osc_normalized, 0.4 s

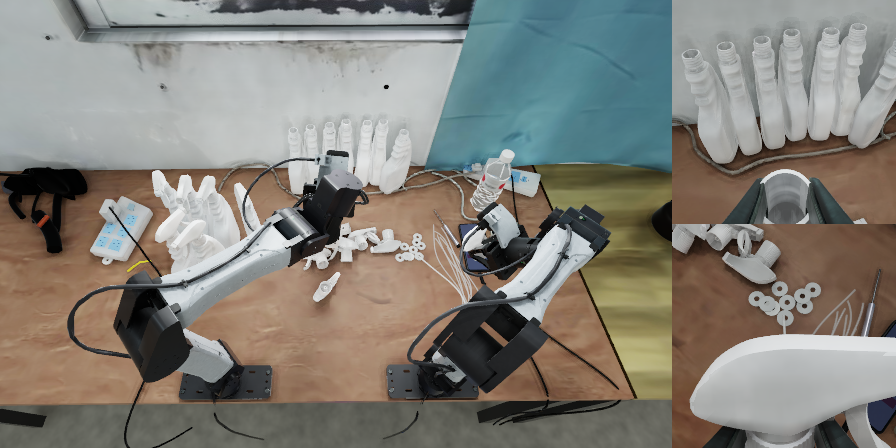R 227 -321 214, 49 40 -77, 65 -76 1, 30. L 353 -8 290, 91 -8 -40, -9 -100 -2, 20. Camera -153 -7 899, 55 -1 -84, -1 -100 1

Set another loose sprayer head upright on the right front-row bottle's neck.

[0.000, 0.000, 0.000, 0.000, 0.000, 0.000, 1.00, -0.214, 0.208, 0.003, -0.012, -0.006, -0.061, 1.00]
